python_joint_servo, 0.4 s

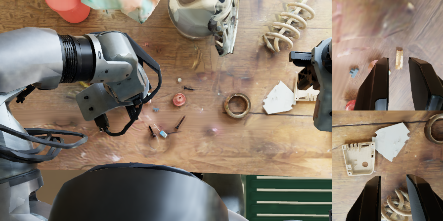R joints -90 -79 81 14 0 -75 77, 216 -216 142, -19 0 -98, 4 100 0, 19. L joints -105 36 -113 -6 61 -52 -23, 200 63 25, -2 1 -100, 89 45 -1, 16. Camera 141 -4 705, 4 1 -100, 5 -100 -1
right.servo_j([-1.565, -1.370, 1.421, 0.247, 0.001, -1.318, 1.336])
right.gripper.move(0.019)
left.servo_j([-1.835, 0.625, -1.979, -0.108, 1.061, -0.908, -0.400])
left.gripper.move(0.016)

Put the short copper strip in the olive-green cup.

right.gripper.move(0.018)
left.servo_j([-1.787, 0.599, -1.992, -0.065, 1.113, -0.877, -0.381])
left.gripper.move(0.017)
